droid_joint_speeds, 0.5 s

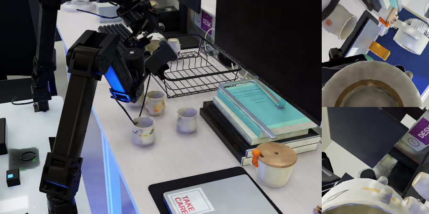R joints 49 124 68 70 -1 57, 384 142 201, 63 74 24, 55 -20 -81, 66. L joints 7 103 83 -55 69 -45, 381 192 203, 22 -91 -35, 54 -18 82, 87. Camera -10 -1026 674, 29 82 -50, 94 -33 0

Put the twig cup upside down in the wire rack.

[0.00, 0.01, 0.00, 0.00, -0.01, 0.00, 0.47, -0.10, -0.02, -0.12, 0.34, -0.03, -0.27, 0.46]
